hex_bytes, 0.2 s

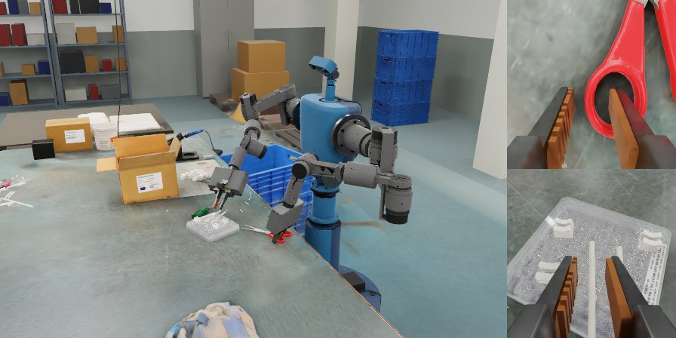R -132 731 1602, -33 63 -70, -90 0 43, 16. L 83 794 1462, -23 95 20, 65 -1 76, 21. Camera 811, 0 34 94, 100 0 0

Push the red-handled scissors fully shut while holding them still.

800800800800800800C967FF7FF8078007F67FAFFF
